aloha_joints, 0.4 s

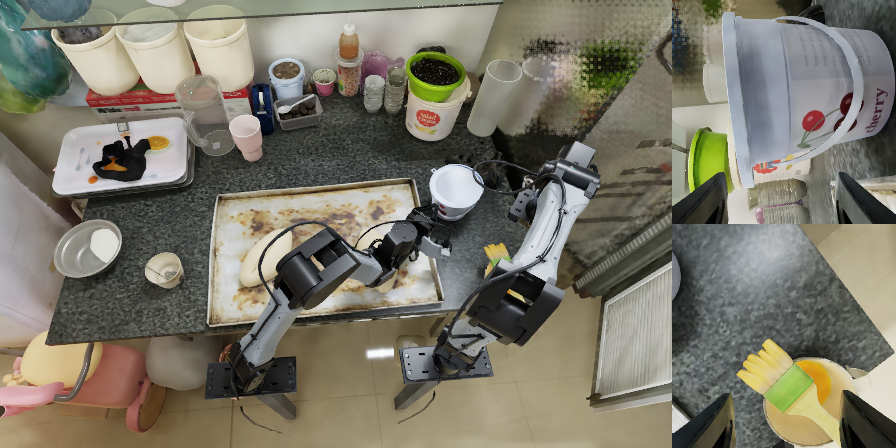R joints -38 85 86 -74 0 0, 245 -422 208, 23 -18 -96, -61 -79 0, 52. L joints -57 128 67 53 -13 90, 350 -244 100, 71 -69 -14, -9 12 -99, 53. Camera -177 33 964, 51 -3 -86, -7 -100 -1
[-0.999, 2.236, 1.164, 0.926, -0.225, 1.566, 0.54, -0.667, 1.476, 1.496, -1.291, 0.004, -0.002, 0.53]

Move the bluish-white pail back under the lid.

[-1.028, 1.953, 1.109, 0.789, -0.255, 1.564, 0.55, -0.667, 1.476, 1.496, -1.291, 0.004, -0.002, 0.53]
